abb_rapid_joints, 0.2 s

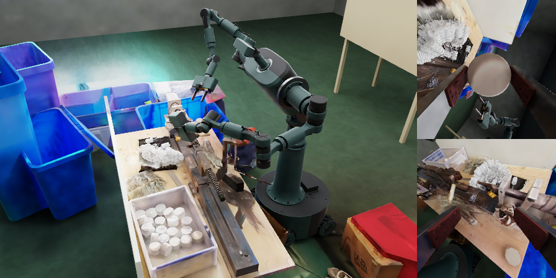R joints 75 34 82 135 -57 -38 -28, 320 -306 232, 61 49 -62, 49 -85 -20, 66. L joints -39 72 6 -79 -115 18 -79, 569 9 284, 33 -86 -39, 38 -26 89, 48. Camera 928 1533 1268, -29 -77 -56, -94 35 0
T_ROB_R: MoveAbsJ [74.8,33.7,81.6,135.2,-57.1,-37.5,-28.2], vmax, fine, tool0;
T_ROB_R: g_MoveTo 66.3;
T_ROB_L: MoveAbsJ [-39.0,71.7,6.2,-79.0,-114.9,18.0,-78.8], vmax, fine, tool0;
T_ROB_L: g_MoveTo 48.4;

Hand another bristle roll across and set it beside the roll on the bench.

T_ROB_R: g_MoveTo 65.8;
T_ROB_L: MoveAbsJ [-36.2,77.6,-0.9,-86.5,-117.5,10.4,-87.1], vmax, fine, tool0;
T_ROB_L: g_MoveTo 37.1;
